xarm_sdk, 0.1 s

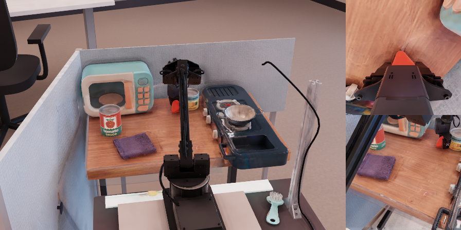R 480 -58 21, 11 -1 -99, 87 49 9, 40. Camera -747 144 696, 86 -13 -50, -15 -99 0
arm.set_servo_cartesian([480.1, -58.4, 20.7, 174.6, 3.7, 119.0])
arm.set_gripper_position(657)

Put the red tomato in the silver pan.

arm.set_servo_cartesian([480.6, -61.0, 17.9, 174.5, 3.8, 118.5])
arm.set_gripper_position(414)
